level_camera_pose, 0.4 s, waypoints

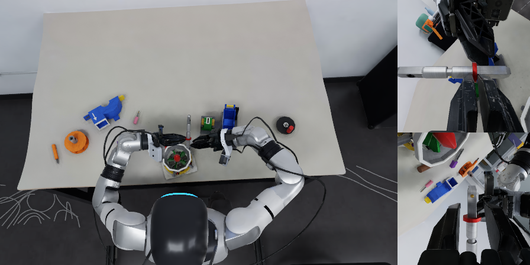R -18 898 286, -92 40 -1, -28 -66 -69, 23. L -58 887 296, 96 22 15, -6 73 -68, 4. Camera 1051, -1 94 34, 100 1 0
R495725321408540499472434431023 L485722324596522515494573432004

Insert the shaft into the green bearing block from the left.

R491727321408539499473433431024 L485722324596521515495573432000
